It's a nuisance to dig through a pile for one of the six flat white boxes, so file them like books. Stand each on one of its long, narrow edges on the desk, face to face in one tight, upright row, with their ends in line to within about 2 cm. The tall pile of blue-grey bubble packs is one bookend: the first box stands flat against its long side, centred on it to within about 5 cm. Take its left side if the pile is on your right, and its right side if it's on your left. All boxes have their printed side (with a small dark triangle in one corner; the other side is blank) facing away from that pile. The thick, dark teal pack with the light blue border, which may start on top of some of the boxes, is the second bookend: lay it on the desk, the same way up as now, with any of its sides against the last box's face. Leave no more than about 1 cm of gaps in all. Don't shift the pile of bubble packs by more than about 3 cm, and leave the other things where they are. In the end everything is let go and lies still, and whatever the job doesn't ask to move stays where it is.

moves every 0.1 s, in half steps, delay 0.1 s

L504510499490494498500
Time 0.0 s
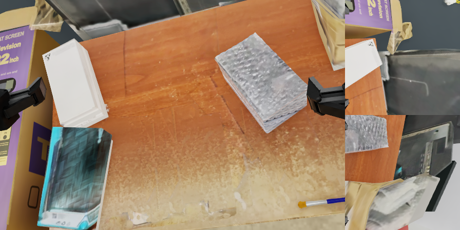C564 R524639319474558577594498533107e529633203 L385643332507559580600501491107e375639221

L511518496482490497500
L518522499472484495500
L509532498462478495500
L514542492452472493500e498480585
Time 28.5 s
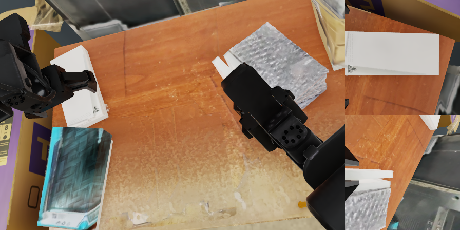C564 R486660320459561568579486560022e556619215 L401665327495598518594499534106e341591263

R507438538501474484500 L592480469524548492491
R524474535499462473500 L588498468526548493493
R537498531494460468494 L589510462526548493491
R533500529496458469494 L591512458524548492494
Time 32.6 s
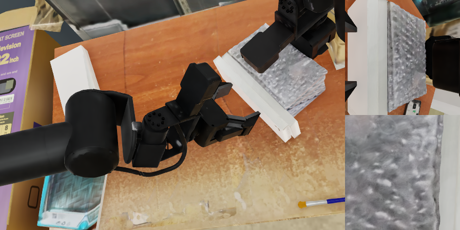C564 R511682341493600495436499577000e552601272 L484675321561564546560500420071e373610273

R480500486495504503500 L484502489500506500500
R477500483497504504500 L482502488
R476500485497504504500 L481500490502504502500
R480500486 L481500490502506502500
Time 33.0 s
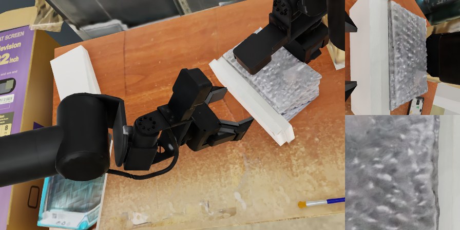C564 R508682339490599493439500579000e552602271 L481675318563564544557500418071e370610272

R484500489500504502500 L483500491
R486500489 L485502493500504500500e485502491
R490500490 L489500494
R493498495 L493502497
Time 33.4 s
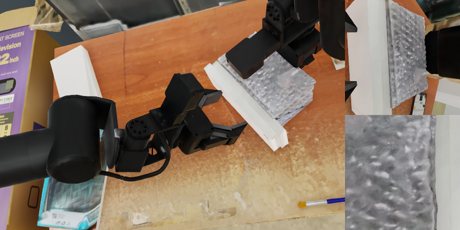C564 R505682337490599493441499581000e552602270 L478675317564564542555500416071e367609271

R496498497
R506484503500502498500 L484486489
R511470508503502496500 L468470478
R507442507 L439462486493486505506
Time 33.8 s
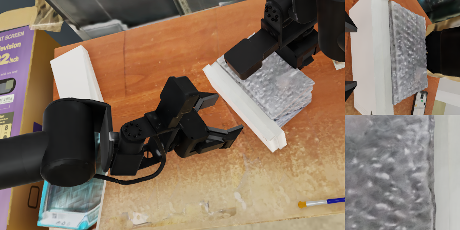C564 R505681337490599493441500581000e553602270 L476674315564564542554500416071e363608270

R505422505 L419460499485472505506
R501414506502500500514 L408464513480462506512
R501414506502500500505 L402472522476454508509
R494414499499510504519 L404474524476454508514e465500471
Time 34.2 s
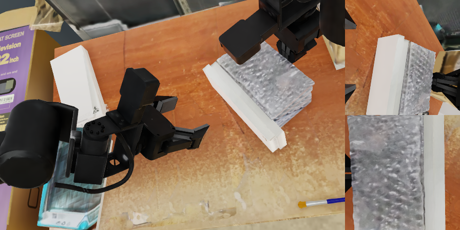C564 R506666337491599493442500581005e557597269 L459667315551573546573492432080e353605266

R491416492497518507516 L402478522476454510510e469504470
R490432488497518507531 L404482520474452507514
R490446490498520508522 L404484522474452507510
R493470493499510504512 L402494524476452510511
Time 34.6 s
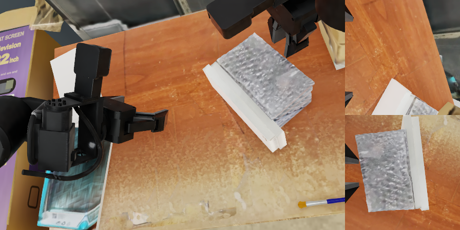C564 R504652335486599492452500588033e560594268 L438663319529585545592487463096e347604261

R499490496 L400502524476452510506
R502500498 L400512522474452509505
L400520524474452509500
Re506484503 L400528522476452510500e496506491
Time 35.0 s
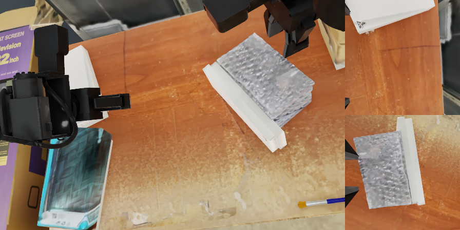C564 R504649335484599493454499589040e561593268 L418664323509594534600490500105e343602259

Re506482503 L398534521476450510500e497506493
R502496502 L420532515478460506500
L437522512483470505500
L468510508491484502500
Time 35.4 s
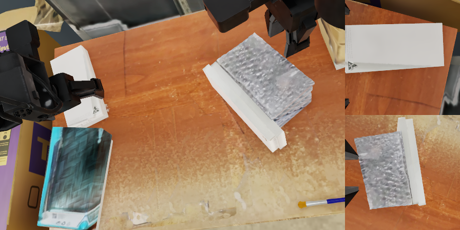C564 R504649335485599493454500589040e561591268 L399671326495598516594499534106e343602258

L491500506
L502496502
hold
hold
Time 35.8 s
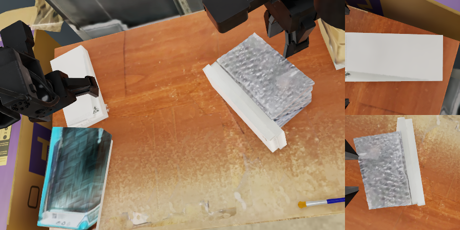C564 R504649335485599492454500589040e561591268 L397672327494599516593500536106e343602259

hold
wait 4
R487494504497512507500 L496522511
R475490505493524515500 L492542521
R460486507492528521500 L491554513500500502494
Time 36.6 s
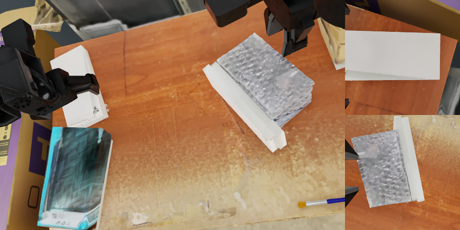C564 R503648335481598492460500592040e561591268 L397674329494598517593499536106e344603259

R454486507490532522500 L496554501500500502494
R449484511489538526500 L499538494498502502495
R445482510488540528500 L498518491
R445480510487542528500 L499506496498500500469
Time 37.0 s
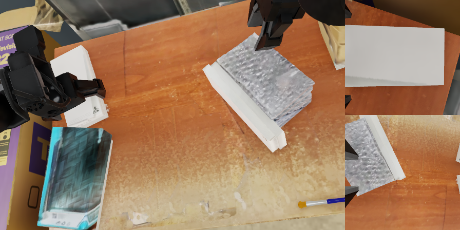C564 R493645337461592493486502599040e558594269 L396681331494598517593500536101e346604260

R443478511486542530500 L499504496498500500469e495488505
R441478511486542530500 L498504498500500500478e495488505
R443480510486544530500 L496504497500500502489
R443478510488542530500 L500482500500500500489
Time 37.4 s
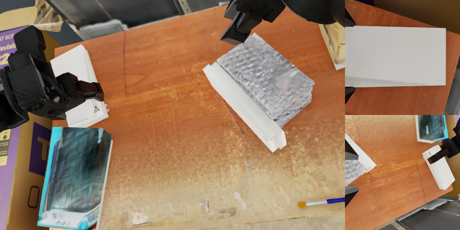C564 R482640340442581500517513598040e554601269 L397681330494598517593500536080e346603261

R443478510488542532500 L501458504500500500490
R443478511486544532500 L528426512509504487490
R443480510486544532500 L556406515515508474490
R443476510488542532500 L576414508521510463490
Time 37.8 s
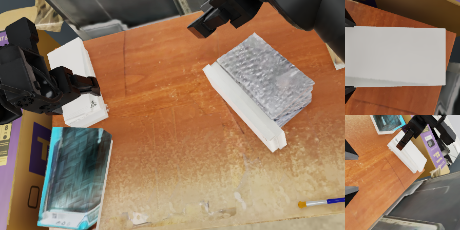C564 R471636343428568515544527586040e543614268 L400672331500598519594494534079e344601260

R443476510485542534500 L584426506524512458490
R445476512485544534500 L586438496524514458490
R445476512485544534500 L588440496524514458490
R452476517483552533500 L587442494522512459490
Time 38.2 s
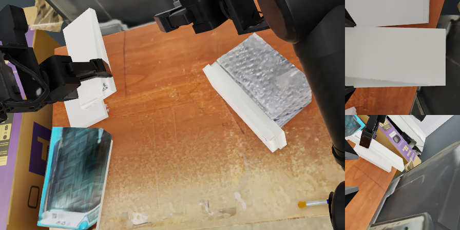C564 R459631345422554531558544568040e524626264 L418656332531588535590461520080e340600256

R442474515480556539500e367550450 L587442494522512459490
R445478512480552539500e385544441 L568454495517510467490
R449482511483546535500e434534439 L550466495511508476490
R462494505485534526500 L527482499507504487490
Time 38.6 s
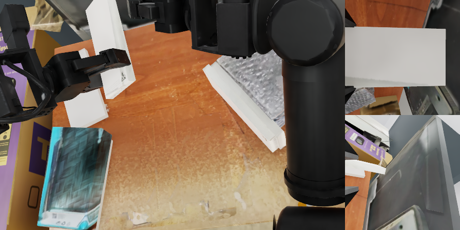C564 R449625350427540556565566538040e508633255 L435645332556570544576436505080e339602253

R467500500488524518500 L511492498e503508496
R478500498494512511500e503508476 L504498499
R491504494e508504491 L505498497
R500504498 L503498496
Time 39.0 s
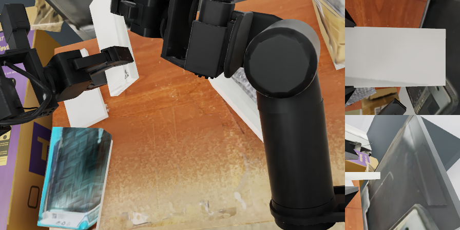C564 R444624350430536561562573528040e505636249 L436644332558569544575434504080e339604252

hold
hold
hold
hold
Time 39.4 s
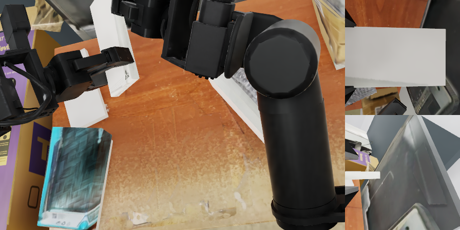C564 R444625350430537561563573528040e506636249 L436644332558569544575434504080e339603252

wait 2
R484516501500500500495
R469532500500500500495
R460540494498498500490e520504490
R462540495498498500493e530502493
R478528496500498498488
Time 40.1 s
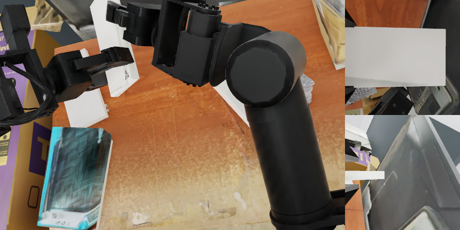C564 R438631350430536562562573528030e507637247 L436644331558569544575434504080e339603252

R493512497500500498491
R502504500500500498494
hold
hold
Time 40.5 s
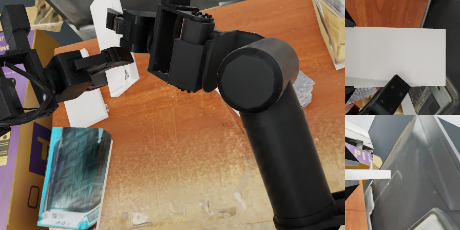C564 R437632349430537561563573528021e508637247 L436644331558569544575434504080e339603252

hold
hold
R502500500500500500486
R500500500500500500486
R500498500500500500492e531494508
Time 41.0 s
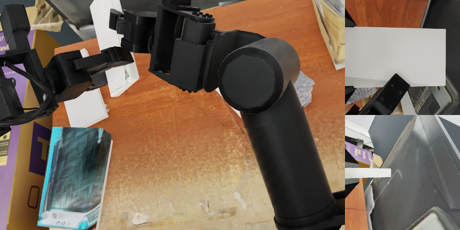C564 R437633350430537561563572528015e509637247 L436644332558568544575434504080e339603252

R500498500500500500494e543492510
R500500500500500500494 L500502500500500500528
R500500500500500500493 L500502500500500500527
Re539490511 L485486495500500500520
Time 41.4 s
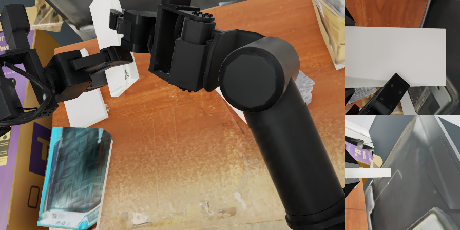C564 R437632350430537561563572528014e514636248 L436644332558568544575434504094e339603252

Re550488514 L470470488500500502506
R509512483502496488490 L441492489493494517500
R516516468504494480490 L423524489484490530500
R528522450508492467490 L422556491479488535500
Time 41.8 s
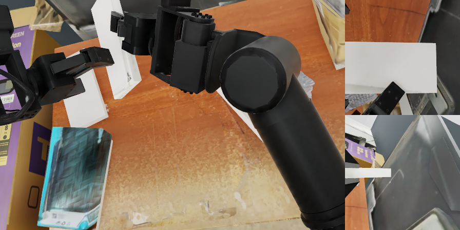C564 R438633348431540561566569530014e520634249 L427643329551575542580441509107e336600251

R535528435510488459490e577480492 L425578496478488539500
R536530429510486457490e579476493 L432586495476488540500
R538536430511484455490 L431584497476488540500
R541540433510484457490 L433582497476488540500e532522524
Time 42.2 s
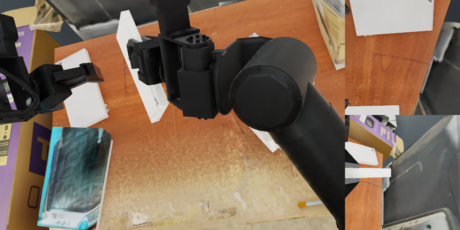C564 R446639336441555559580543541015e531632247 L411659328523592531592469525107e337600253

R549546436510486457490 L433582497476488540500e536524525
R554554439510486457490 L452566495482490529500
R558558442508486459490 L462550497486492522500
R558560450508486461490 L482524501494496511500
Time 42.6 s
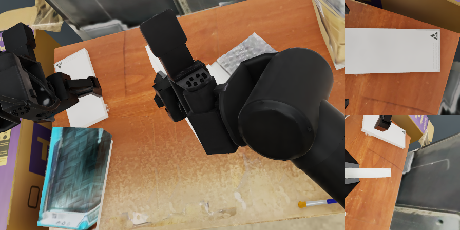C564 R457648325455566560585512551014e542627244 L399673327497598518594497535107e343603257

R559562456507486465490 L496506501
R546552460503490472490e541476479 Le495484507
R535542466502492480490e530482483 Le494482509
R513522476500494492490
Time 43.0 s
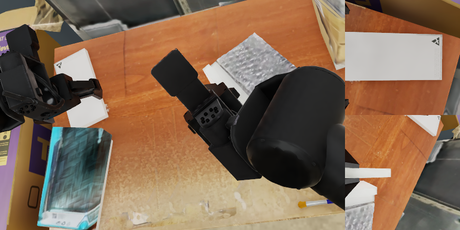C564 R469659319468572561581487557014e550623241 L397675327494598516593500536107e344603259

R501512484
R494504489
R494504489
R496504489
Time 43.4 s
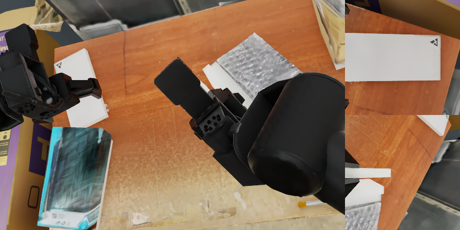C564 R470660318470573561580485558014e551622240 L397675327493598516593500536107e343602259

R494504491
R497502493
hold
hold
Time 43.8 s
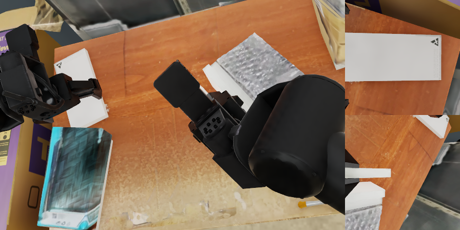C564 R470661317469573560580486558014e552622240 L397675327493598516593500536107e343602259

hold
hold
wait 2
R505504505
R511510508
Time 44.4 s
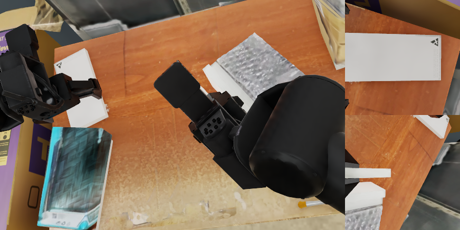C564 R470661317469573560580486559014e552621240 L397675327493598516593500536107e343602259

R515514509
R515516507
R513518507
R515518507
